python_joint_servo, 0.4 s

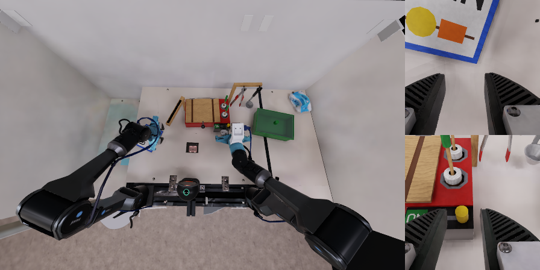R joints 39 82 -28 78 -32 -52, 336 -164 92, 82 2 -58, 3 -100 1, 34. L joints -18 89 -49 7 39 -107, 307 207 44, 28 -1 -96, 96 -7 28, 40. Camera 115 -16 691, 28 -1 -96, 2 -100 1
right.servo_j([0.680, 1.432, -0.493, 1.362, -0.552, -0.908])
right.gripper.move(0.034)
left.servo_j([-0.315, 1.557, -0.861, 0.116, 0.689, -1.875])
left.gripper.move(0.040)

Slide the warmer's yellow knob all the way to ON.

right.servo_j([0.617, 1.528, -0.528, 1.181, -0.522, -0.762])
right.gripper.move(0.035)
